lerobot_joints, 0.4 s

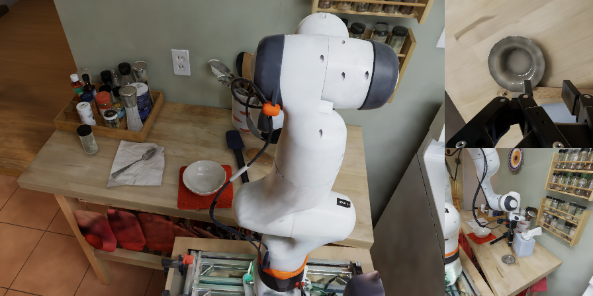R joints -5 -10 0 -156 -23 137 48, 349 -79 99, -17 -25 -95, 55 78 -30, 39. Camera -449 115 964, 70 5 -71, 8 -100 0
{"j1.pos": -5.0, "j2.pos": -9.6, "j3.pos": -0.3, "j4.pos": -156.1, "j5.pos": -23.0, "j6.pos": 136.9, "j7.pos": 47.5, "grip.pos": 43}

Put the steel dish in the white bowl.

{"j1.pos": -7.5, "j2.pos": -1.2, "j3.pos": -0.8, "j4.pos": -156.8, "j5.pos": -28.0, "j6.pos": 145.1, "j7.pos": 50.9, "grip.pos": 43}
